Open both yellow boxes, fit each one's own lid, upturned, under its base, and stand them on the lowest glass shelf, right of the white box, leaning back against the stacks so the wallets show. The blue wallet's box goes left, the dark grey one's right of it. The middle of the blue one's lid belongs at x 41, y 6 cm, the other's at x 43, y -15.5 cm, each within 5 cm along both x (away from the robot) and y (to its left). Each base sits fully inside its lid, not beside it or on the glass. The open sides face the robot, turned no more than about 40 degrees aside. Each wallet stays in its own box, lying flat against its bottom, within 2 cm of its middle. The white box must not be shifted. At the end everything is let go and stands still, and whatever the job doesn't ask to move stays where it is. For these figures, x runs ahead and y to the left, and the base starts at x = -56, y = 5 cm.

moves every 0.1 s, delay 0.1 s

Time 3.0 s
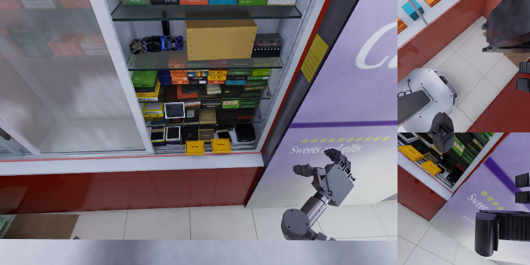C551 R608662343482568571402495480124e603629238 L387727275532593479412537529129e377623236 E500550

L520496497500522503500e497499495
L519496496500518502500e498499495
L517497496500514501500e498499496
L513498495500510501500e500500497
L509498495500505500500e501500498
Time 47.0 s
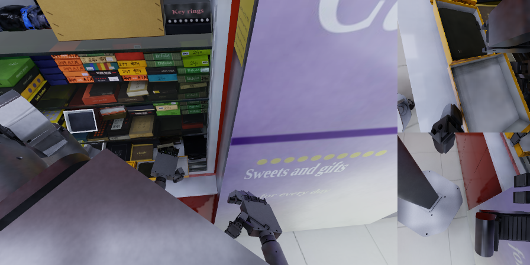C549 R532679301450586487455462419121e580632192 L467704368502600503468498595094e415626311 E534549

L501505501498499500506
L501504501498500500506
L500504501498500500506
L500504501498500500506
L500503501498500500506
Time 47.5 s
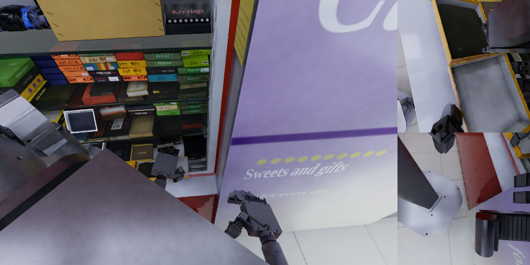C549 R532679301450586487455462419121e580632192 L467706369502600499468502595094e415626312 E534549

L500503501499500500506
L500503501499500500506
L500503500499500500506
L500503500499500500506
L501502500498500500506
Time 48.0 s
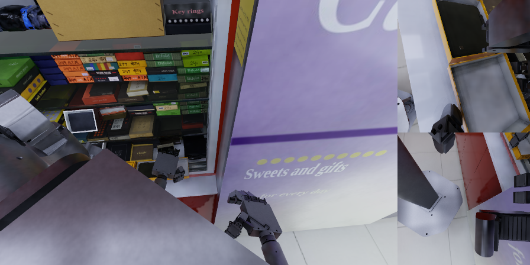C549 R532679301450586487455462419121e580632192 L467707369502600497467504594094e415626312 E534549

L501502501499500500507
L500503501499500500507
L499503501499500500507
L501503501499500499507
L501503501498500500506
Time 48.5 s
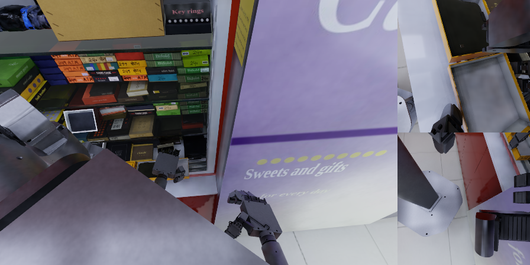C549 R532679301450586487455462419121e580632192 L467708369503600494467506594094e415626313 E534549

L500502500499500500506
L500501500500500500506
L500500500500500500507
L500500500500500500507
L499501500500500500506
L500501500500500500540
L500500500500500500540
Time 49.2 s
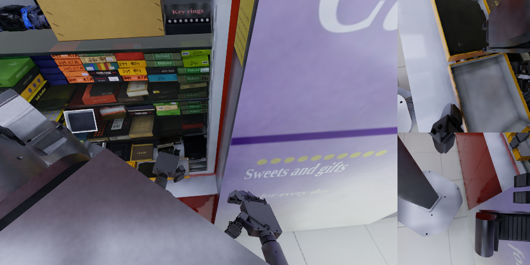C549 R532679301450586487455462419121e580632192 L467709370503600493467507594106e415626313 E534549

L500500500500500500515
hold
hold
hold
hold
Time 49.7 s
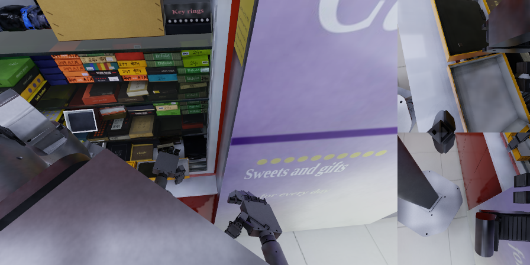C549 R532679301450586487455462419121e580632192 L468709370503600493467507594121e412625315 E534549

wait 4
L493499501e494499502
L475495501501500499500e478495509
L454490499502501499500e461488517
L439487495501502500500e450481521
L433486491499501501500e450475521
L437487490498500502500e458475518
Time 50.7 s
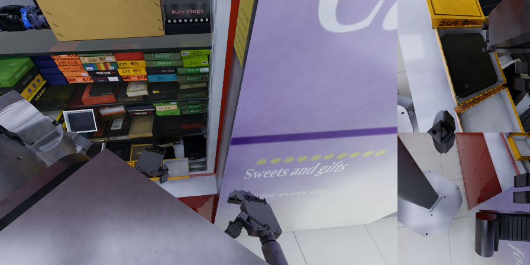C549 R532679301450586487455462419121e580632192 L444703368504600494469507595121e397619320 E534549

L459491492e474482511
L483497498e490493504
L497500500
hold
hold
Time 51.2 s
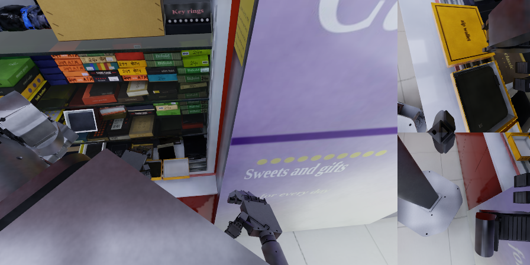C549 R532679301450586487455462419121e580632192 L433701365503600493469508595121e388614324 E534549

hold
L500506501e502502499
L500517502e508508494
L500519502e509509493
L500510501e504504497
L500502500
hold
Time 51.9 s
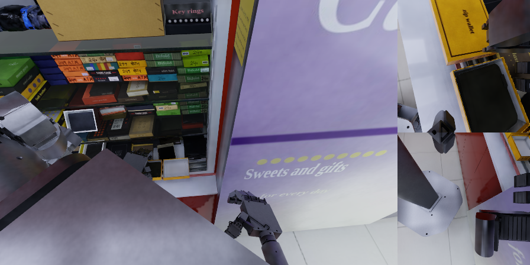C549 R532679301450586487455462419121e580632192 L433706366503600493469508595121e391616322 E534549

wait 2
L500501500499500501492
L500501500499500501492
L500500500500500500484
L500500500500500500492
L500501500500500500494
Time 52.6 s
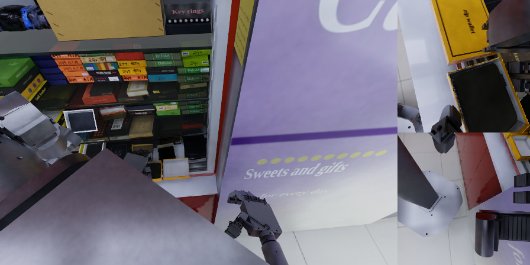C549 R532679301450586487455462419121e580632192 L433706366502600492469509595100e391616322 E534549

L500501500500500500484
hold
L500500500500500500506
L500500500500500500506
L500501500500500500506
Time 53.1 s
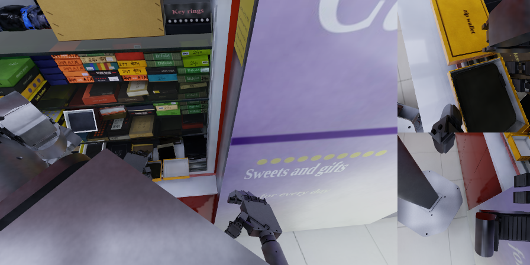C549 R532679301450586487455462419121e580632192 L433706366502600492469509595091e390615323 E534549

L500501500500500500507
L500500500500500500506
L500500500500500500507
L500501501500500500506
L500495500500500500506
L500488500500500500506
L499487501501500500506
L499487501501500500506
L500487500500500500506
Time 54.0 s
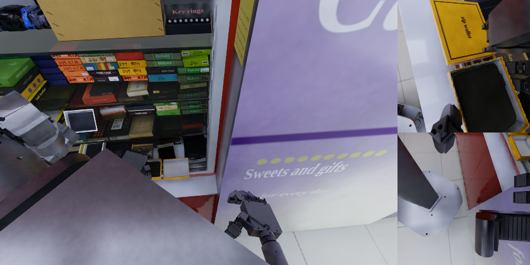C549 R532679301450586487455462419122e580632192 L433702366503600492469508595091e388613324 E534549

L500486500500500500507
L500490501500500500506
L499497501500500500506
L500500500500500500506
L500501500500500500507
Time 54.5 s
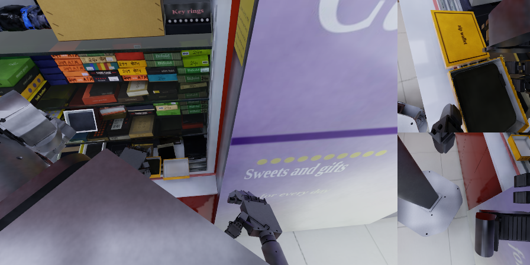C549 R532679301450586487455462419122e580632191 L433697366502600492469508595091e390612327 E534549

L500501500500500500507
L533503504497499497506e516508502
L598502510491498490506e548519506
L614495509490500488507e555518506
L559494504495501493506e528508503
L512499501499500498507
L499501500500500500507
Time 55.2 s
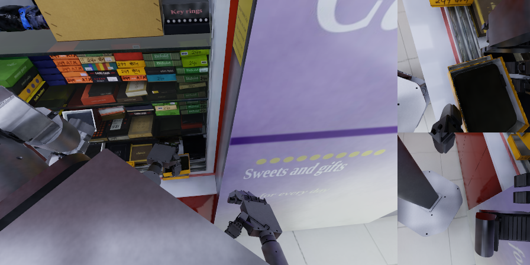C549 R532679301450586487455462419122e580632192 L467696369514597482470522593091e403616329 E534549

L500500500500500500506
L500501500500500500506
L500501500500500500506
L500500500500500500507
L499505501500500500506
L498510501500500500507
L497510501500499500506
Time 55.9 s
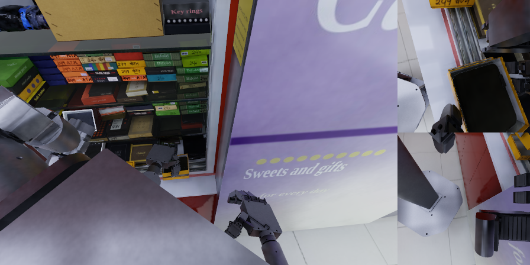C549 R532679301450586487455462419122e580632192 L466698369514597482470522593091e403617328 E534549

L498509500500500500506
L498508501500500501506
L498508501500500500506
L499507500500500500507
L497503501500500500506
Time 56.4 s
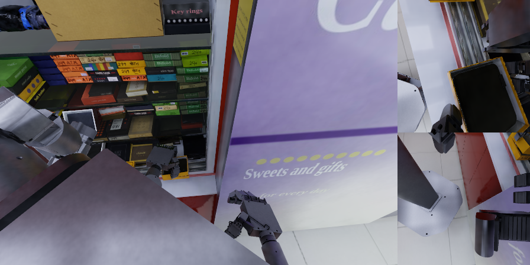C549 R532679301450586487455462419122e580632192 L465702370514597482470522593091e404618327 E534549

L497501504500500500506
L496501504501500500506
L497500503500500500506
L497500503500500500506
L498500503500500500506
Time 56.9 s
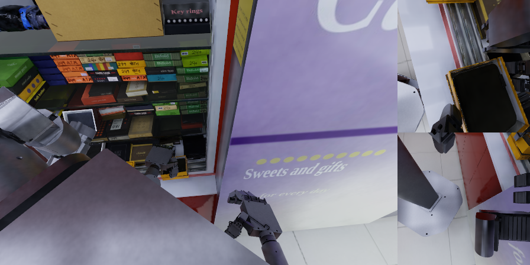C549 R532679301450586487455462419122e580632192 L463703371514597482470522593091e403618327 E534549

L497501502500500500507
L499502501501500501506
L500503500503500503506
L501503500503499503507
L501502500502500502506
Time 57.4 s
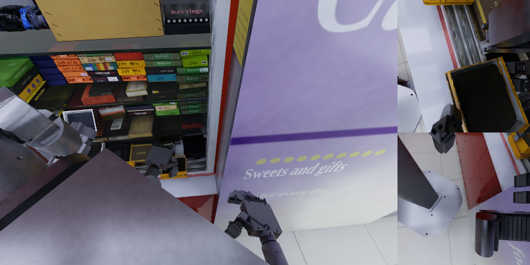C549 R532679301450586487455462419122e580632192 L463703372511598485469518593091e404618326 E534549

L501502499502500502506
L501502499502500502506
L501503499502500502506
L501503500503500503507
L501502500501500502506
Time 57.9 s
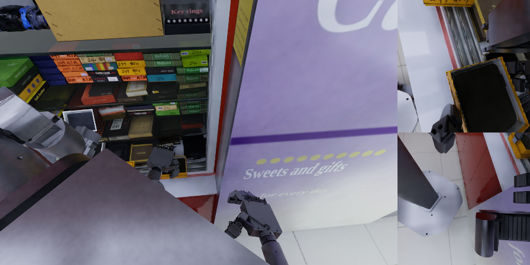C549 R532679301450586487455462419122e580632192 L463704372507599489469513594091e408620324 E534549

L501501500501500501507
L500502500502500502506
L500503499503500502506
L501503499503499502507
L501501499501499502506
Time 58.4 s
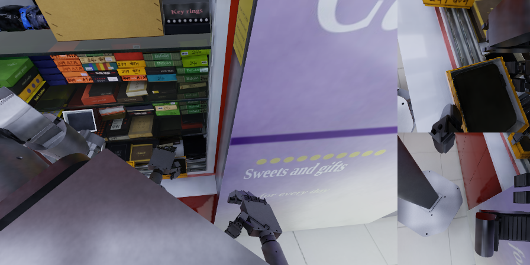C549 R532679301450586487455462419122e580632192 L463706371503600493468508594091e410622322 E534549

L501500500500500500506
L500501501500500500506
L499501500500500500507
L500500500500500500507
L500500500500500500506
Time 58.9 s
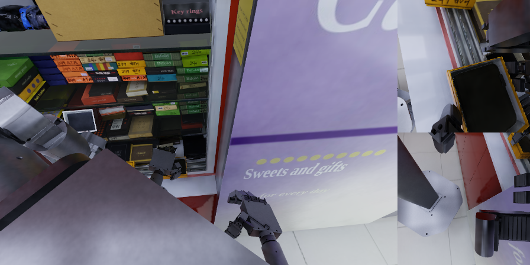C549 R532679301450586487455462419122e580632192 L464706371503600493467508594091e411622321 E534549

L500501500500500500506
L500501500500500500507
L500500500500500500506
L500500500500500500506
L500500500500500500507
L500500500500500500540
L500501500500500500540
L500501500500500500519
L500500500500500500508
hold
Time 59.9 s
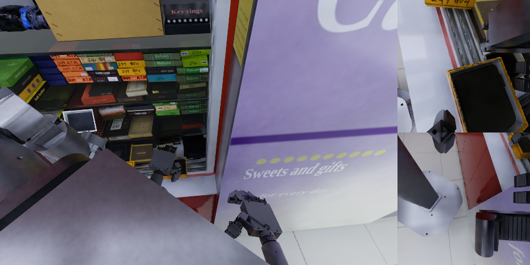C549 R532679301450586487455462419122e580632192 L464706371503600493467508594120e412622321 E534549

hold
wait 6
L502501500500500504500
L504502500499500507500
L505501499499500506500
L504501499499500505500
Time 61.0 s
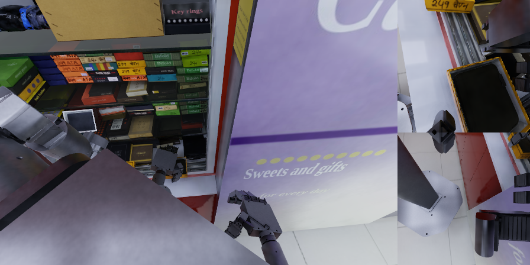C549 R532679301450586487455462419122e580632192 L465706371495600492467506594120e414622321 E534549

L504501499499500505500
L503501500499500505500
L503501500500500504500
L503501499500500504500
L503501499499500504500
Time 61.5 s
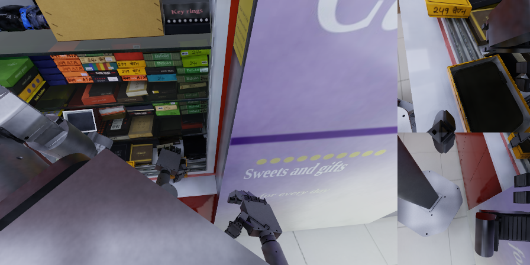C549 R532679301450586487455462419122e580632192 L466706371485599491467504594120e418623321 E534549

L504501500499500503500
L502501500
L502500500500500502500
L502501500500500504500
L503501499499500504500
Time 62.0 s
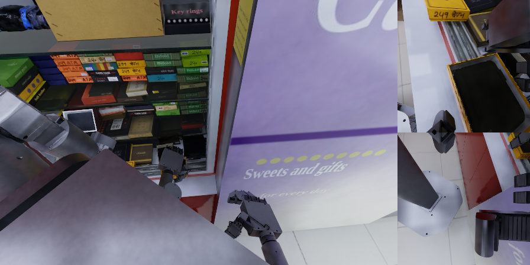C549 R532679301450586487455462419122e580632192 L467706371479597490467502594120e421623320 E534549

L503501499499500504500
L503501500500500504500
L503501500500500504500
L503501499499500503500
hold
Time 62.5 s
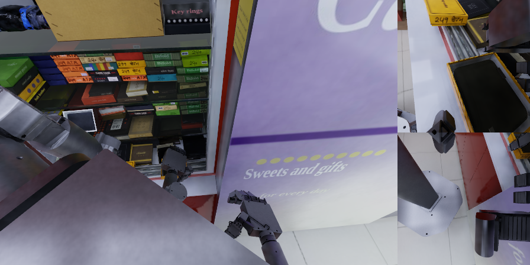C549 R532679301450586487455462419122e580632192 L468707370472595489466501594120e424623319 E534549

hold
hold
hold
L500500500500500500462
L500500500500500500462
hold
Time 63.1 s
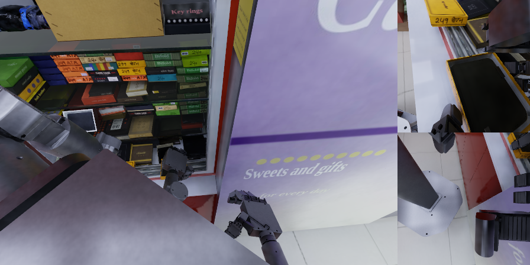C549 R532679301450586487455462419122e580632192 L468707370472595489466501594093e425623320 E534549

L500501500500500500505
L500501500500500500505
L500500500500500500505
L500500500500500500505
L500501500500500500505
L500501500500500500505
L500494500500500500505
L500488500500500500505
L499487501500500500505
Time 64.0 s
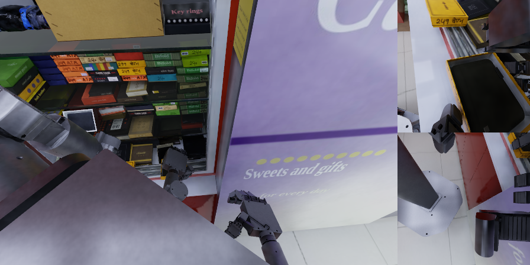C549 R532679301450586487455462419122e580632192 L469704370472595489466501594093e424623321 E534549

L499487500500500500505
L500487500500500500505
L500488501500500500505
L499494501501500500505
L499499500500500500505
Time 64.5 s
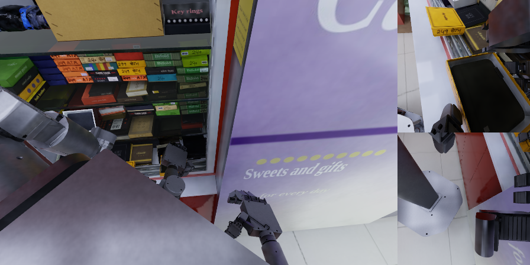C549 R532679301450586487455462419122e580632192 L469698370472595489467501594093e420621324 E534549

L500501500500500500505
L500501500500500500505
L500500500500500500505
L500500500500500500505
L500501500500500500505
L500501500500500500505
L500499496501501501505e499502497
L499496487503506503505e493504492
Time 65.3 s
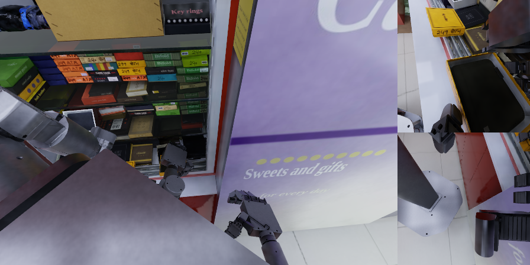C549 R532679301450586487455462419122e580632192 L469697370471595490467500594093e419622322 E534549

L499491475505511506505e485507485
L499486465506514508505e481509479
L497480459508515508505e477508476
L496475455508515506505e475507473
L497470457508513505505e475505474
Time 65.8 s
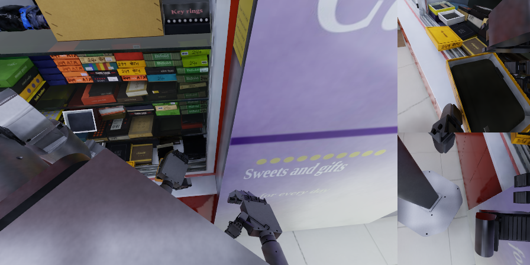C549 R532679301450586487455462419122e580632192 L468688351459590511493485599093e411625313 E534549

L495470462507509503505e479503476
L495476470505506501505e483501481
L496485482503504501505e490501488
L499494494501501500505e496500496
L500500499500500500505
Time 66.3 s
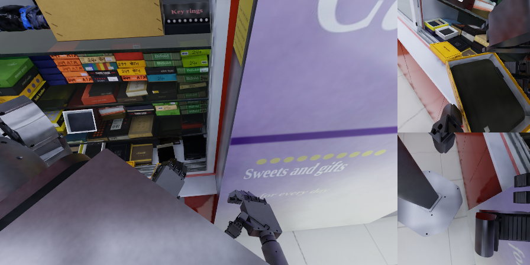C549 R532679301450586487455462419122e580632192 L466677338457587523505477597093e402626305 E534549

L500501500500500500505
L500500500500500500505
L500500500500500500505
L499501500500500500505
L499500503501501501505e498500502
L499496514504504502505e492497507
L499491526507509503505e483493514
L498486537510513506505e475488520
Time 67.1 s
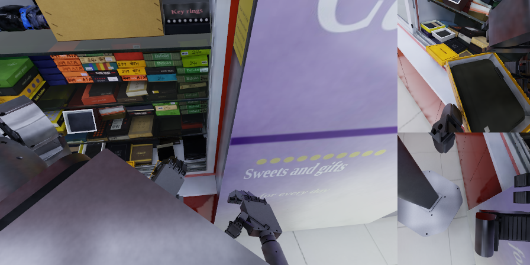C549 R532679301450586487455462419122e580632192 L466675344457585531512472595093e397623308 E534549

L497481544513515509505e470483524
L498475547515518511505e468477528
L499470547517521513505e465470531
L498467544519523516505e465464531
L499466538519524519505e466459529
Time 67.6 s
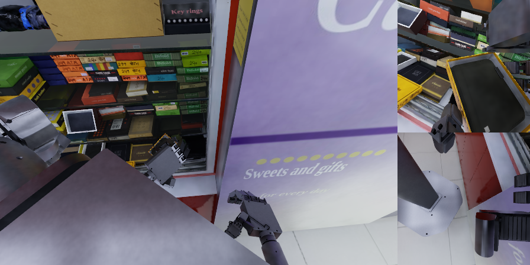C549 R532679301450586487455462419122e580632192 L465661368459561568552454572093e382610322 E534549

L499467532519523521505e470456527
L499470525518521523505e475455524
L498474519517519523505e479455520
L496480514515517521505e484459516
L496485510512514518505e488465512
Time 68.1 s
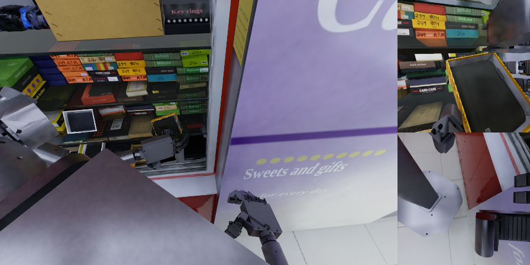C549 R532679301450586487455462419122e580632192 L465646380474521594589467531093e369589333 E534549

L496490507509510514505e493473508
L497495504505506508505e496485505
L499498501502502503505e499495501
L500500500501500501505
L500501500500500500505
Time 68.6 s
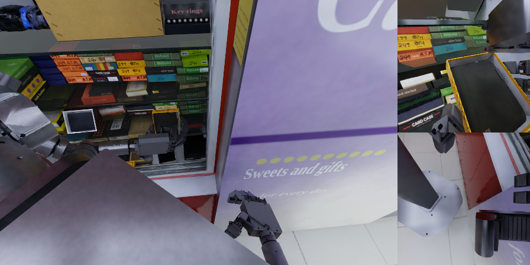C549 R532679301450586487455462419122e580632192 L464642382482509598595477520093e366579336 E534549

L500500500500500500505
L500500500500500500505
L500501500500500500505
L500501500500500500505
L500500500500500500505
L500500503500500500505e500501500
L499500511501500499505e501502501
